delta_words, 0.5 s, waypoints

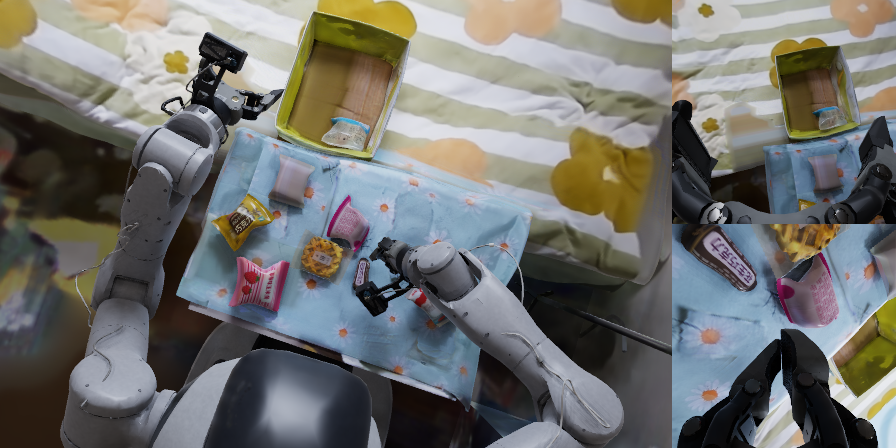R 87 1346 41, -44 88 18, -57 -43 70, 0. L -156 1070 343, 36 57 73, 89 1 -45, 121. Camera 1450, 0 100 7, 100 0 0

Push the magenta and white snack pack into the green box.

R left 2 down 40 near 4 tipaway 0
